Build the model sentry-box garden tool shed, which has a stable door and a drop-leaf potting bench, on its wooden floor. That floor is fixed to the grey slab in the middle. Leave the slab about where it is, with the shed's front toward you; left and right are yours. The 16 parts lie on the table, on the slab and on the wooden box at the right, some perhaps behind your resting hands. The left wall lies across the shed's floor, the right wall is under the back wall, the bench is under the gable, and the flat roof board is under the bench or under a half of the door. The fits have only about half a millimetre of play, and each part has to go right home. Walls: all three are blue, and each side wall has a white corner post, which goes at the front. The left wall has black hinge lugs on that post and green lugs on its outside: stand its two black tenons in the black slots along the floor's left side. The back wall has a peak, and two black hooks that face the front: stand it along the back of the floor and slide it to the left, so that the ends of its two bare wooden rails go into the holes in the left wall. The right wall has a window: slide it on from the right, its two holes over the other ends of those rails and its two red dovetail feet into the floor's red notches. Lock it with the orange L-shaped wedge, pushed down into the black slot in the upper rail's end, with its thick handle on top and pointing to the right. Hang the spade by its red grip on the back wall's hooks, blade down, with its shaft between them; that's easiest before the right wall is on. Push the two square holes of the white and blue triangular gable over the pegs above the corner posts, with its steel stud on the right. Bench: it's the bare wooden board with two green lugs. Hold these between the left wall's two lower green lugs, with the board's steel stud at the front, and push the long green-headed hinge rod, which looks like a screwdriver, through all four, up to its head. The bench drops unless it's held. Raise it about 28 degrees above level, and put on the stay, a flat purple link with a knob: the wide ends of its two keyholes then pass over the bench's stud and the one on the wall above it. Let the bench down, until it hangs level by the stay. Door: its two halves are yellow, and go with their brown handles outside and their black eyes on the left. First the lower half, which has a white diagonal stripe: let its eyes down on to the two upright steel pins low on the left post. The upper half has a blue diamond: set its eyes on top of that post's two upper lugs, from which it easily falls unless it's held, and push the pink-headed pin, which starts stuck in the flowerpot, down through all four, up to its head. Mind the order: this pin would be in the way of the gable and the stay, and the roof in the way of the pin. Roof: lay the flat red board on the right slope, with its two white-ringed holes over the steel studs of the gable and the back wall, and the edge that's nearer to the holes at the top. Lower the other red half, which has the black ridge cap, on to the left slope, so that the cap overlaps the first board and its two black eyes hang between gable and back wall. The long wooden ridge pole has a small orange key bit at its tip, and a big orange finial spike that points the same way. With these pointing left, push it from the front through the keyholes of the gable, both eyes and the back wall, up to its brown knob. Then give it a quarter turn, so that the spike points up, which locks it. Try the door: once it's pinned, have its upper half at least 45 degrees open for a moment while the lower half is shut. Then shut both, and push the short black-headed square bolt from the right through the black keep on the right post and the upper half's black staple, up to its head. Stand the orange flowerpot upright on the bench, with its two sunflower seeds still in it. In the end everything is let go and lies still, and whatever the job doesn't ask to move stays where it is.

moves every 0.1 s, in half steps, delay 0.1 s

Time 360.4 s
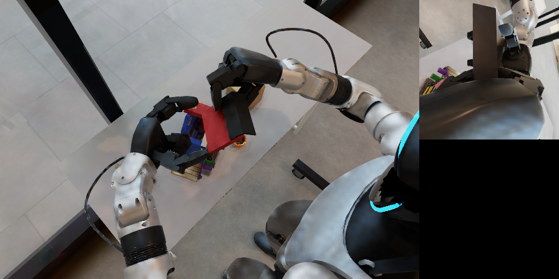C565 R505602310440550437437422498009e580622327 L492604302590463522481511598092e485602235

L504492499
L504492499
L504490499
L504490499
L504490499
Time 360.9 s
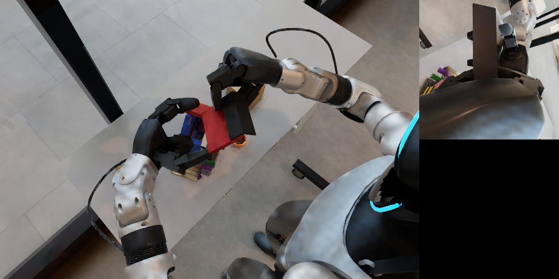C565 R505602310440550437437422498009e580622327 L492605302589460521482513598092e485602235

L501492499
L500494500
hold
hold
hold
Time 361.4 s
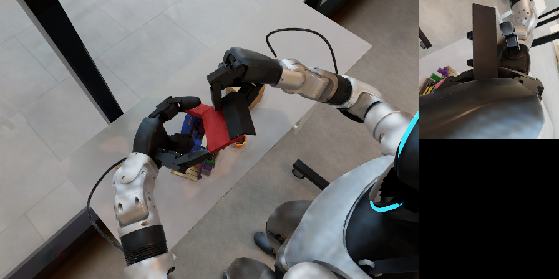C565 R505602310440550437437422498009e580622327 L493604302590461521483512598092e485602235

hold
L507502502503500500500
L514506503
L527508505504500499500
L537512506
L537510506
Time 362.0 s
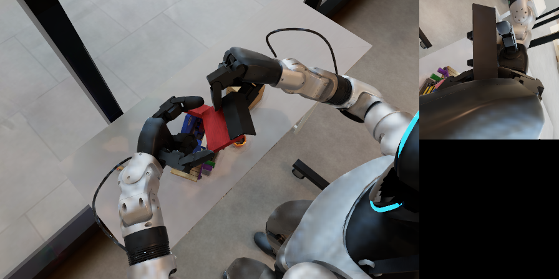C565 R505602310440550437437422498009e580622327 L495605302590461521482511598092e486603234

L532506505
L520504503501500499490
L510502502501500499490
L504502501501500499494
L503502500
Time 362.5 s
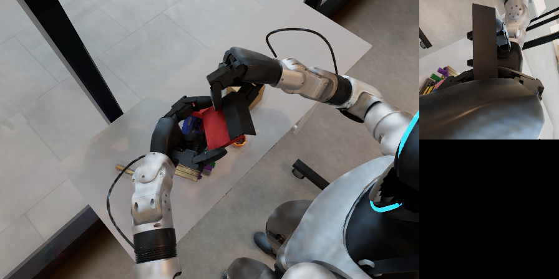C565 R505602310440550437437422498009e580622327 L499605303589460521482510598088e486604234

L503502500
L503504500
hold
L503502500500500500471
L503500500500502500471
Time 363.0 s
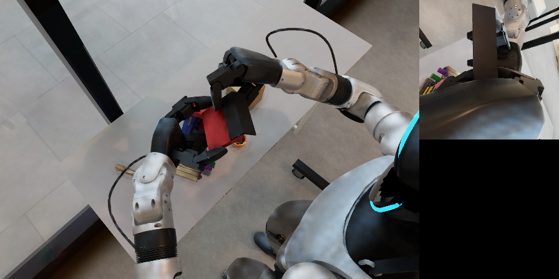C565 R505602310440550437437422498008e580622327 L500606303589460520482510598087e486605234

L501500501500500500478
L500500500500500500478
L500500500500500500478
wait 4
R499500499500498500531
R499500499500498500531
R499500499500498500521
R501504499499500499515
